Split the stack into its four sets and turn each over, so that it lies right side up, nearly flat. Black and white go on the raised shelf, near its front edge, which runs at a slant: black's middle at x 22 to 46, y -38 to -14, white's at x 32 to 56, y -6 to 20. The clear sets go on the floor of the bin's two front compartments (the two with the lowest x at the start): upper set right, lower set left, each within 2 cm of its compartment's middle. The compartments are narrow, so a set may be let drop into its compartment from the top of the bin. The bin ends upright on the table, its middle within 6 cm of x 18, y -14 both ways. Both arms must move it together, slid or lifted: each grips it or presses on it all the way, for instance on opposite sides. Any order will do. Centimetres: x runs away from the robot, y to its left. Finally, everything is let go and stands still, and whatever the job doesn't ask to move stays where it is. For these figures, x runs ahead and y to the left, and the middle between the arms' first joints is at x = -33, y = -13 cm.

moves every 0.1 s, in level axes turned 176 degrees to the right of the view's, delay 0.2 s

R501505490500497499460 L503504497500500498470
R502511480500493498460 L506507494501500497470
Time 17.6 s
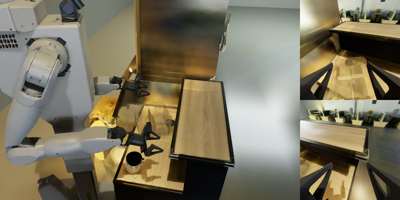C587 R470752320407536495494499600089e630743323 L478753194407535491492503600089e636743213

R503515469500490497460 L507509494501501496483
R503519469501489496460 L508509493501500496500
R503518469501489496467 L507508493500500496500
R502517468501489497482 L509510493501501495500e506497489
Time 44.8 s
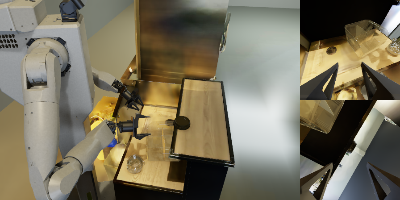C587 R482751283402513485496413450089e581726389 L491788195428551548556501583060e629720144

R542536525457499494500e598497485
R544542525455501493500e597498479
R545546526453502492500e592497477
R546549527452503491500e585495476
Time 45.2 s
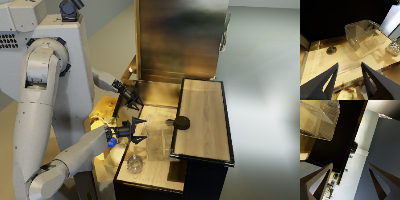C587 R487756285403513477495405470089e596726388 L491788195428551548556501583060e629720144

R546551527453504490500e577494477
R545551527454505490500e567494478
R543550525457505490500e555494480
R539548521463504490500e542495483
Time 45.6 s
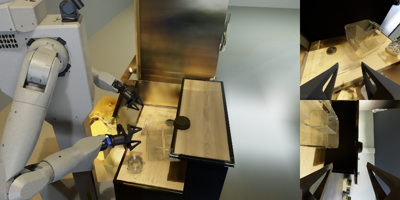C587 R495766288405511470488401504089e612726384 L491788195428551548556501583060e629720144

R534543513472502490500e529497487
R525532505479500492500
R518524503481500494500
R514523505481500495500
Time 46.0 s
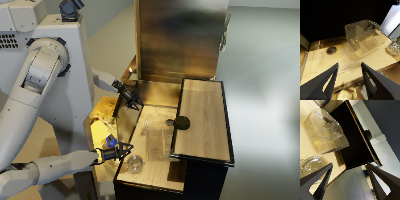C587 R509783295406510468475415547089e626724378 L491788195428551548556501583060e629720144

R514525505481499494500
R513524504481499494500e510504487
R511522502481499494500e510505486
R511521500481500494500
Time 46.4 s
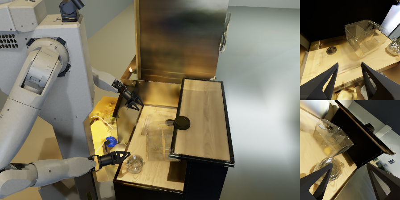C587 R513791296407507464469434568089e628725376 L491788195428551548556501583060e629720144

R510520499481499494500
R507519500481499494500
R505518500481499494500
R502519500482499494500
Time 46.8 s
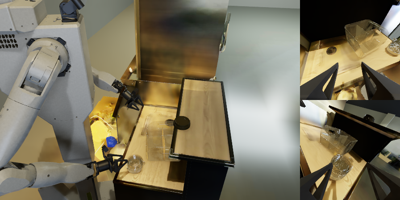C587 R518800297408506461463458583089e630727372 L491788195428551548556501583060e629720144

R501518500484499495500
R500514500489499497500
R498510499492500498500
R498509499493500498500
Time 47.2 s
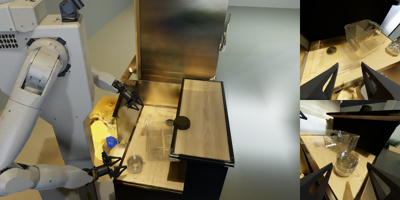C587 R520807297409504459459482589089e627729370 L491788195428551548556501583060e629720144

R498509499494500498500
R499508499495500498500
R498507500495500498500
R499507499495500499500
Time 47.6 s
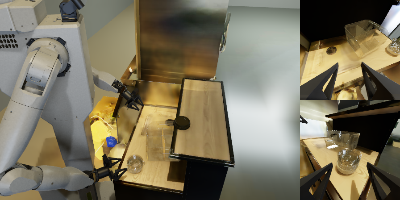C587 R520811297409503458458492590089e625731369 L491788195428551548556501583060e629720144

R498507499495500499500
R498505499497500499500
R499501499e502502495
Re504501495
